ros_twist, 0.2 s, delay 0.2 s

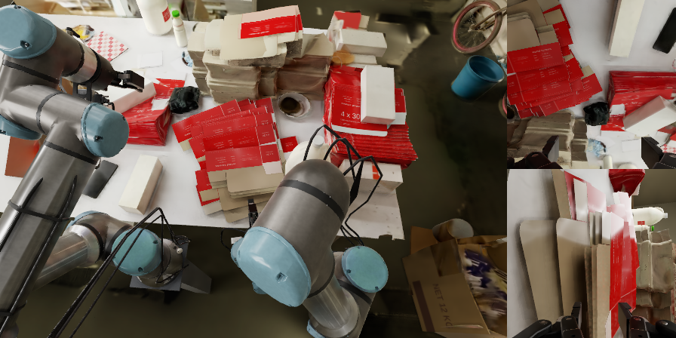R 232 13 83, 91 20 -35, 34 7 94, 43. L 372 358 528, 48 -1 -87, -2 100 -2, 87. Camera -119 -7 1070, 46 2 -89, 7 -100 1

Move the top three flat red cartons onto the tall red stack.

right_twist: {linear: {x: 0.086, y: 0.018, z: 0.001}, angular: {x: 0.00, y: 0.00, z: 0.00}}
right_gripper: {position: 0.044}
left_twist: {linear: {x: 0.000, y: 0.000, z: 0.000}, angular: {x: 0.00, y: 0.00, z: 0.00}}
left_gripper: {position: 0.087}
